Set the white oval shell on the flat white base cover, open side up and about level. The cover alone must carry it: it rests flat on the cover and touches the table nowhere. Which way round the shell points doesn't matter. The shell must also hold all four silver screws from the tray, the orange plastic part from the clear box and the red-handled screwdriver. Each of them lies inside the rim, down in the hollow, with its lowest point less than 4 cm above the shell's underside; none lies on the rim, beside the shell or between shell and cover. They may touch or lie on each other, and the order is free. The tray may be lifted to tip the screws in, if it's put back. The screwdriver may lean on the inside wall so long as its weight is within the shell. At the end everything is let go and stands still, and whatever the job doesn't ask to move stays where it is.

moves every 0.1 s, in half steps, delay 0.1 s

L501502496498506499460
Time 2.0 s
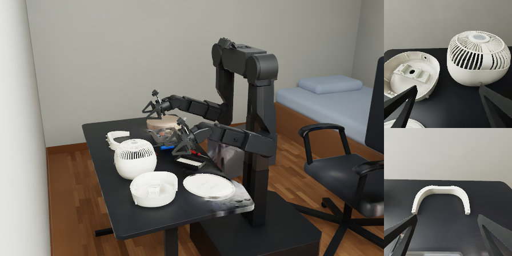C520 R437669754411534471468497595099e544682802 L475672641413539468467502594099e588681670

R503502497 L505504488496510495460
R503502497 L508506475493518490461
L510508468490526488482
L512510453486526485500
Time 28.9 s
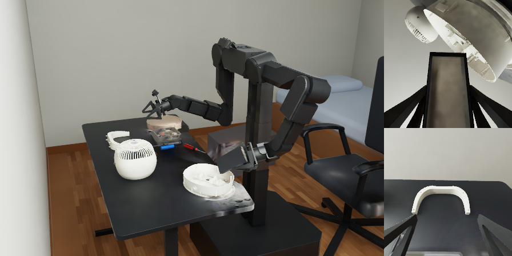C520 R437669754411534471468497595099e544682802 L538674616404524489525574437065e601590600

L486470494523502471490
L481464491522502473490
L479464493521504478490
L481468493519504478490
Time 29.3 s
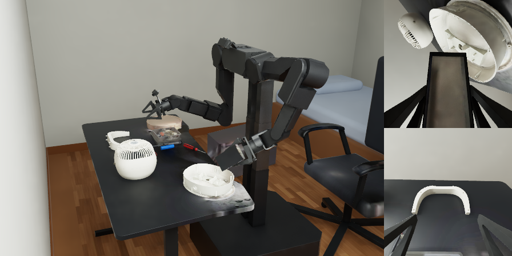C520 R437669754411534471468497595099e544682802 L536670614412547496543576452065e597576600

L486476494514502484490e471448508
L489480497508502490490e472460506
L507506504507502488490
L510510508502500493490
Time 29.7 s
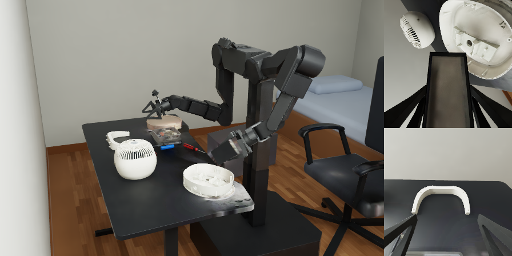C520 R437669754411534471468497595099e544682802 L531664612416554501549577458065e594566602

L512514507503500495490
L512512507
L513514503
L513514503500498494490
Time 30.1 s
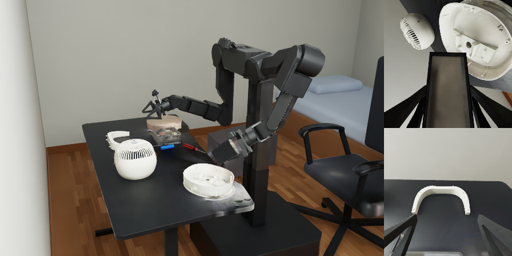C520 R437669754411534471468497595099e544682802 L532664613417555503549576459065e593565602

L508510500
L503504503
hold
hold
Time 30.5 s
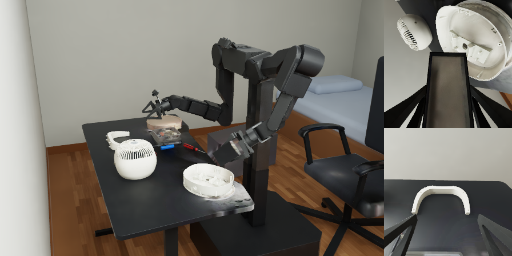C520 R437669754411534471468497595099e544682802 L533665613418557502551575459065e593566602

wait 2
L494502510506498498490
L490506517512494497490
L479512537519490495490
L474518549526486491490
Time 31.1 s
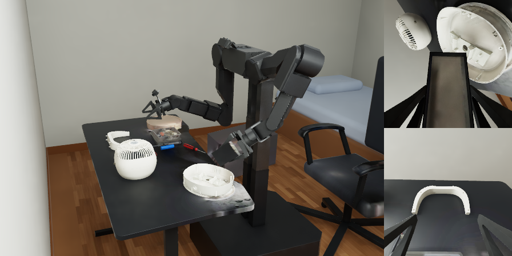C520 R437669754411534471468497595099e544682802 L532666614420560501556575465065e593566602

L466520565534484495490
L465522568534482495490
L463522568533484493490
L458516568536484494490
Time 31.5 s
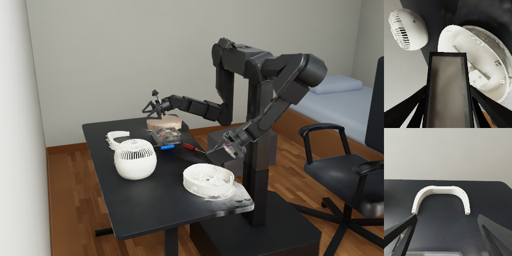C520 R437669754411534471468497595099e544682802 L527672623426567503566574489065e597574601

L453510561534482497490
L448506558531482500490
L443502555531480500490
L445504557532480497490
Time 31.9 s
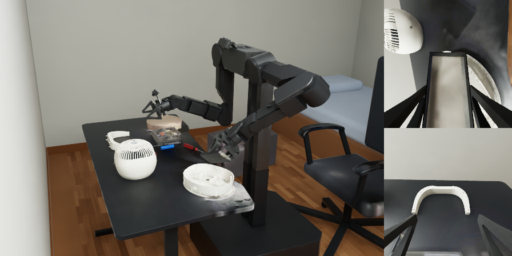C520 R437669754411534471468497595099e544682802 L523678635432573510573566517065e604591601

L443502555531482500490
L444504553531482500490
L447508548529480498490
L449514547530478496490
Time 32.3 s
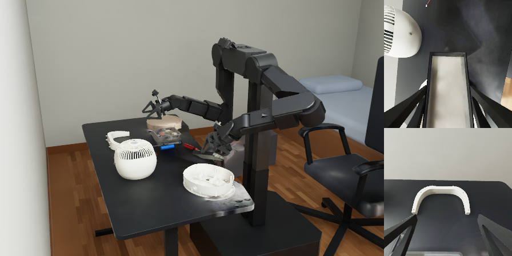C520 R437669754411534471468497595099e544682802 L515681648435574518573554542065e606611603

L450520545531480493490
L453522546531480491490
L452524544529480492490
L451522549531480491490
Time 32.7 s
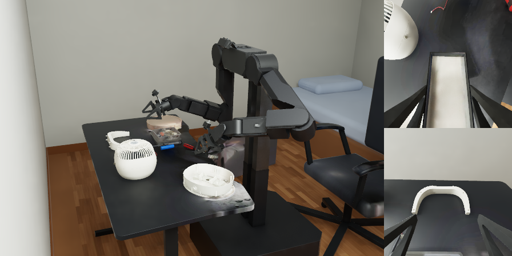C520 R437669754411534471468497595099e544682802 L509684657438574524569538561065e603626607

L451524549530480490490
L451522549529480492490e469584544
L455526546529480492490e472578547
L456526543528482494490
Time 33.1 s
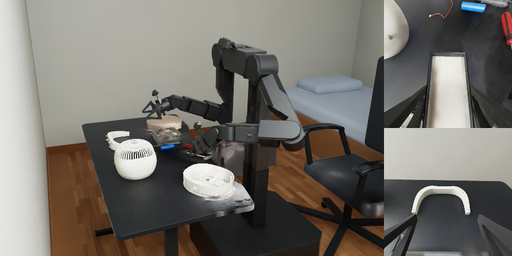C520 R437669754411534471468497595099e544682802 L502689669440573534561514578065e598642614

L472520518515490496490
L480526512509494495490
L481530507505494496490
L478530512508492498490
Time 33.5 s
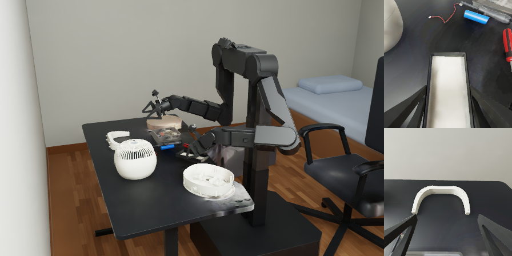C520 R437669754411534471468497595099e544682802 L498694673440571537556503583065e595650619

L484520511506496498490
L490520507
L492522502
L493524506
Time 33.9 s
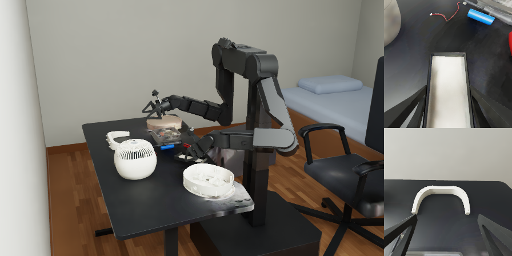C520 R437669754411534471468497595099e544682802 L496696674440571537553501585065e594652621

L493522504
L491520507
L493520504
L493520506
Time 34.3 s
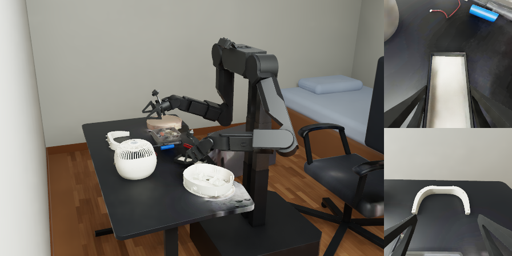C520 R437669754411534471468497595099e544682802 L496699674440570537553500585065e594653622

L493514504
L493510506
L493506506
L493506506
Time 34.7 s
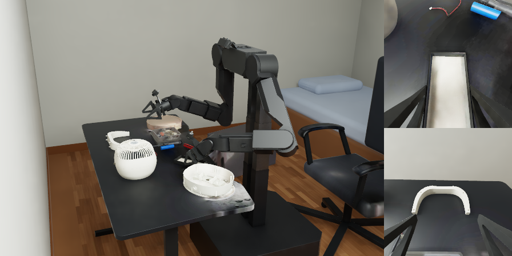C520 R437669754411534471468497595099e544682802 L496701674439570537553500585065e594654622

L493506506
L493506506
L495504505
L499504502
L498504501
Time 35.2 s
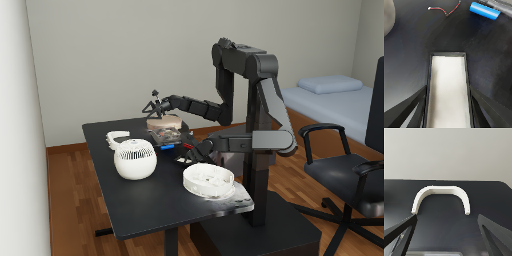C520 R437669754411534471468497595099e544682802 L496701675439570538553500585065e594654623

L498504501
L498504501
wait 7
L499502498500500500516
L499504498500500500516
L499500498500500500512
L498494499
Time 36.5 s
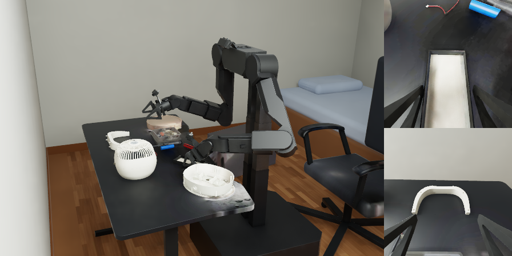C520 R437669754411534471468497595099e544682802 L496703675440570538554499584079e593655623

L498494499
L498494499
L498494499
L498480499
L498464499
L498446509498502501500
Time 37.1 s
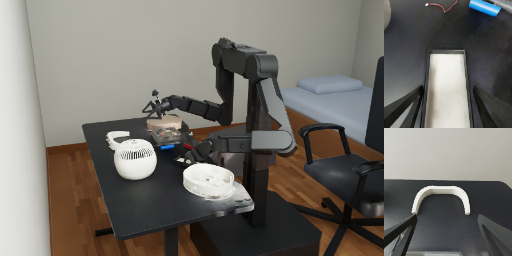C520 R437669754411534471468497595099e544682802 L496702675442572538554499584080e593655623

L498430517
L496428537497508503500
L501442549494510500500
L499454565493512498500
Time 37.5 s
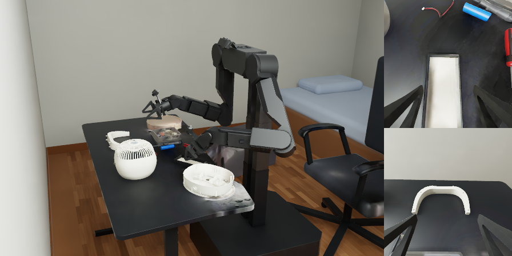C520 R437669754411534471468497595099e544682802 L497695678446577535554500584080e591655623

L506464588496516495500
L505466586497514497462
L505468578495514495462
L507470579494514493477
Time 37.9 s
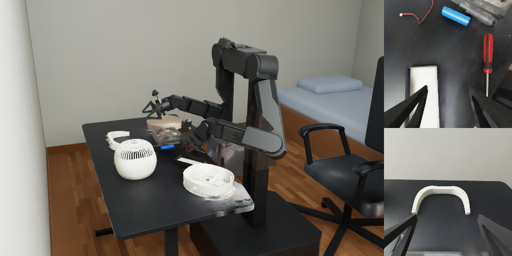C520 R437669754411534471468497595099e544682802 L500692691456583534561500580055e583661628

L503468580495514497500
L502472553501510502500
L503478543498508501500
L504482538493508496500
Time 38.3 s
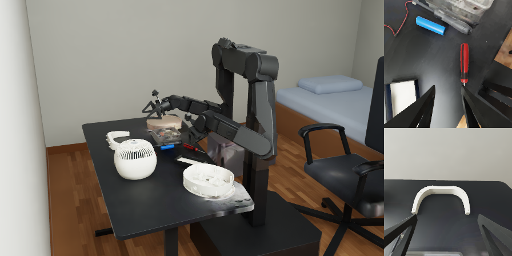C520 R437669754411534471468497595099e544682802 L501690703464588532566500575041e574666635

L500476552499510498500e447502512
L497478534503506503500e459490493
L498488517499506502500
L504496515498504501500
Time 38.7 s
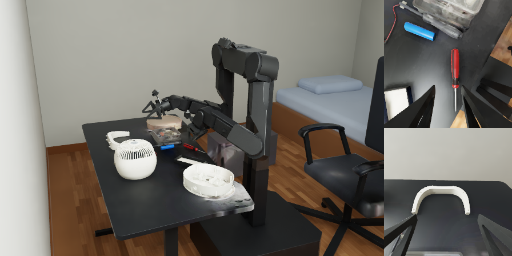C520 R437669754411534471468497595099e544682802 L501689710468589531569499573041e567667637

L501498518498504501500
L498494521e465488495
L497494518500502500500e461482488
L495500504496504501500
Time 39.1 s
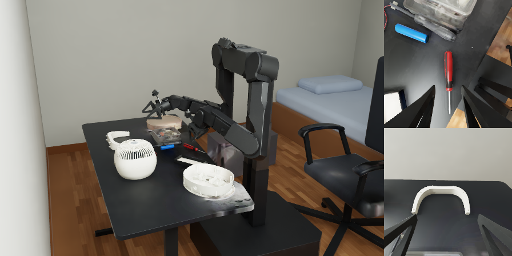C520 R437669754411534471468497595099e544682802 L502689714469590531570499572041e563667638

L497508503
L501514504
L501508504e480484487
L501502504e479484485
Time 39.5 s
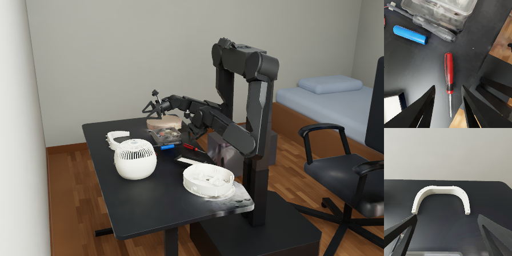C520 R437669754411534471468497595099e544682802 L501691715470590530570499571041e560666637

L498496494
L499498488
L499498488
L499498490
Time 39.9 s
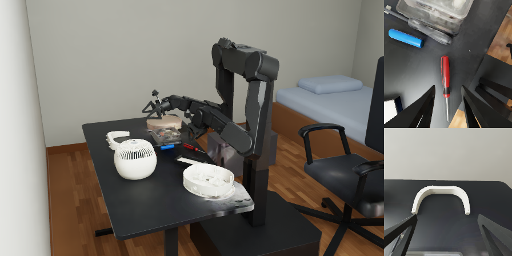C520 R437669754411534471468497595099e544682802 L501691717470590531571499570041e557665637

L502498491
L501496496
hold
hold
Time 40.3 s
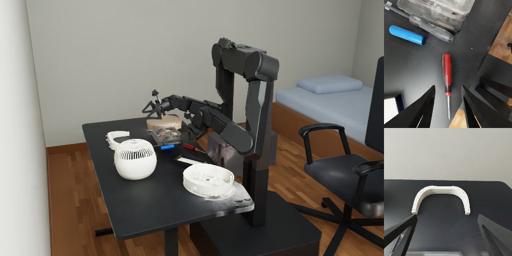C520 R437669754411534471468497595099e544682802 L502691716470591530571500571041e558664636

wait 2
L496506501
L493516504500496500500
L490536507498494499500
L489552513499492498500e490508515
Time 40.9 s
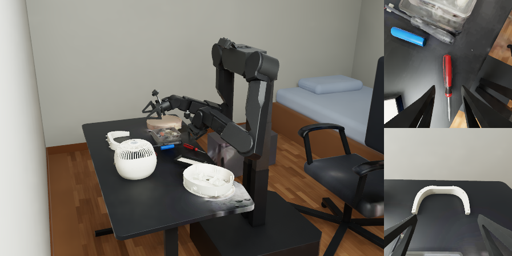C520 R437669754411534471468497595099e544682802 L500692716468590530570500572041e558664636

L493554519501494496500e488508516
L498550523498500494500
L491532521
L497524519
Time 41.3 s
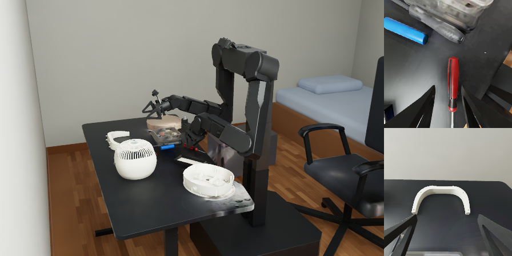C520 R437669754411534471468497595099e544682802 L498700716468590529566500575041e557665637

L502516516499502498492
L504512515499502498492
L505508517
L504506515
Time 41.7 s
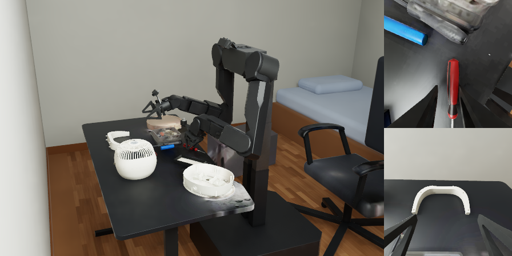C520 R437669754411534471468497595099e544682802 L497702716468590528566500575033e556665638

L504506515
L504508515
L505506511502502499491
L505504505499500498491
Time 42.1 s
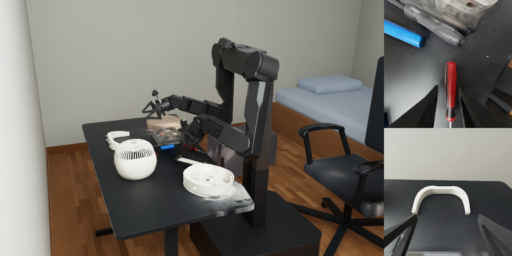C520 R437669754411534471468497595099e544682802 L497702718468590528566500575030e556665639

L502502501
L501500504
hold
hold
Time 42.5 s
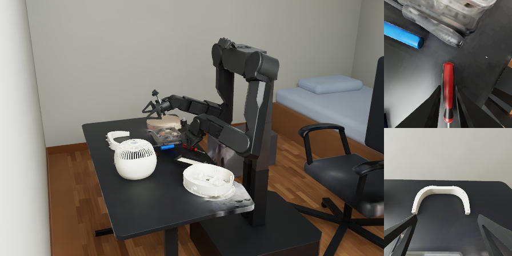C520 R437669754411534471468497595099e544682802 L497702718468590528566500575023e556666639

L502502499500500500486
L500502500500500500486
L502502499500500500493
L502502499500500500493
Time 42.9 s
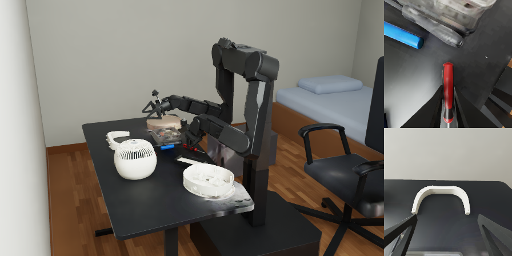C520 R437669754411534471468497595099e544682802 L497702718468590528566500575017e556666639

L502502499500500500493
L502488499
L502474499
L498452501e476484490
L495434504e467480486
L490430503502504508490
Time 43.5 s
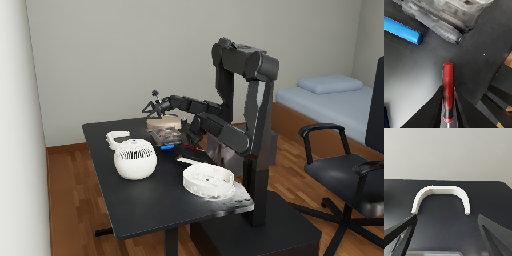C520 R437669754411534471468497595099e544682802 L499699718470592527565499576017e555665639

L488438501502504508490
L494464502
L490474501504500505490
L492480500e485488492
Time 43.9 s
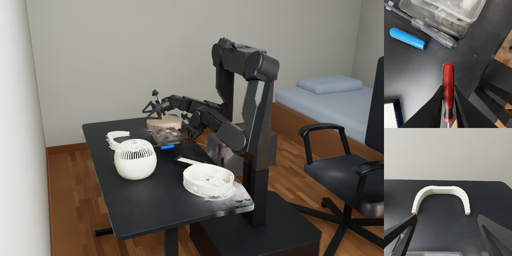C520 R437669754411534471468497595099e544682802 L499693718470591527567500575017e551663638

L492482502e485488492
L492482500500504506490
L495484497
L495488497
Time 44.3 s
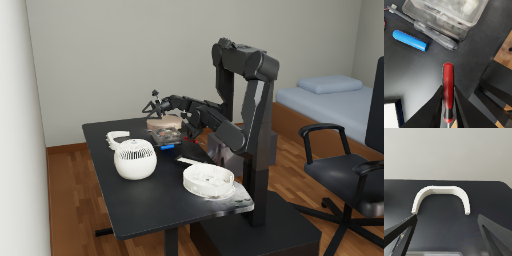C520 R437669754411534471468497595099e544682802 L498691719469591528566500575017e550662638

L496492499
L498498499
hold
hold
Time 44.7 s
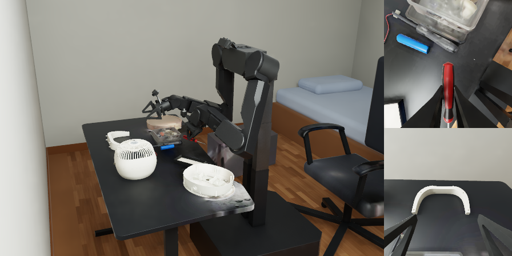C520 R437669754411534471468497595099e543681803 L497690719468590528566500575017e550662637

hold
R499498511501496498500 L503498487
R500498521501492498500 L501498475
R497490542505486496500 L501496450498496501490
R497488563509482493500 L501494437e516458444
R495482578512480497500 L498488424e519446433
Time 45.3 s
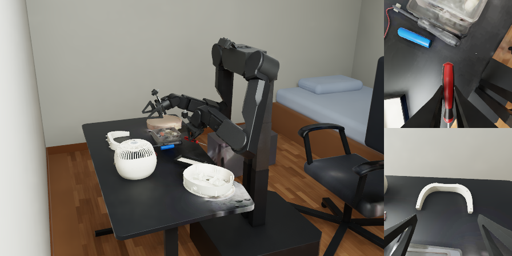C520 R437669756416538461458499591099e542679810 L499690714469591529567499574017e552659632

R495484578511480495500 L496486418497498503490
R494488583512480492500 L503490422498496501490
R493490579510478493500 L501490423498494501490
R490498586512480492500 L499488421
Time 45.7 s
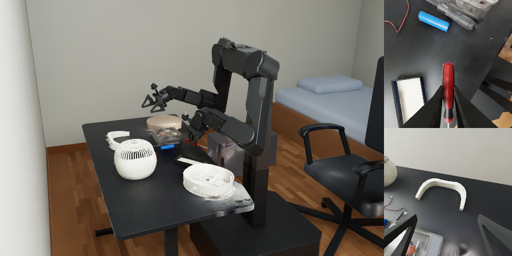C520 R438665768426543448441498581099e538670830 L500688700469591529566499575017e557649620

R492502583511482489500 L498486419
R492500583511482489500 L498486418497494503490
R490496584512480490500 L498488418497494503490
R489498586512480490500 L498488419
